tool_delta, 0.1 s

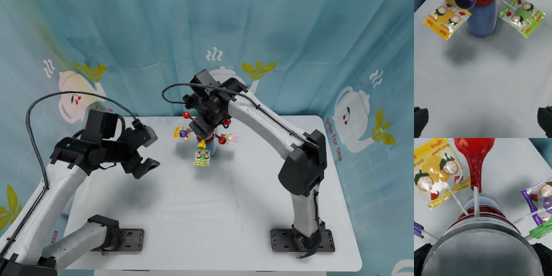R -13 693 446, -24 95 22, 66 0 75, 65. L -185 663 329, 52 78 34, 55 0 -84, 81. Camera 874, -1 87 50, 100 1 0

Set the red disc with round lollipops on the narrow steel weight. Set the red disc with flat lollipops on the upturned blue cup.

R497499506500500500459
